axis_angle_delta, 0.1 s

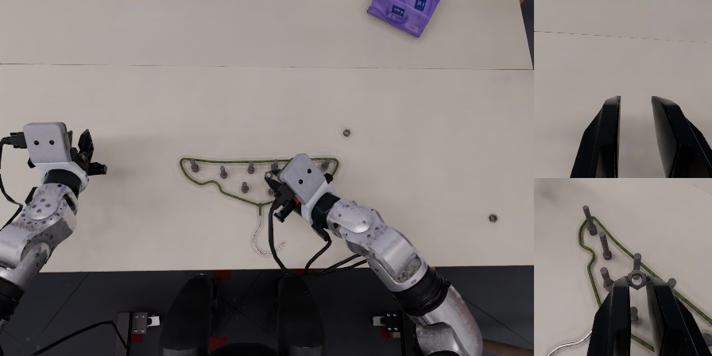R 320 8 91, 44 72 -54, 84 -54 -3, 12. L 339 334 93, 85 21 -48, 24 -97 0, 22. Camera 151 24 719, 26 -1 -97, 15 -99 5

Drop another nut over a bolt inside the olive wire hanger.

right position: -0.3 2.6 -0.4; rotation: 0.12 -0.24 0.96 4.8; gripper: 0.0
left rotation: 0.92 -0.32 -0.23 0.2; gripper: 2.2
